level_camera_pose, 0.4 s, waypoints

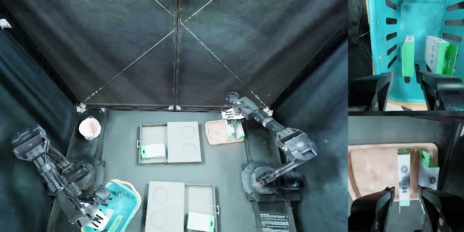R 348 1038 476, 7 100 0, 99 -7 11, 34. L -318 975 -2, -1 100 1, 87 1 -48, 34. Camera 1138, 1 90 45, 100 -1 0
R587759369507600500599493511034 L421744249499600501587501452034

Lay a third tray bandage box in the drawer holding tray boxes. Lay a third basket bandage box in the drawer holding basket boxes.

R587771369507600499599493511033 L422762249499600500587501452033
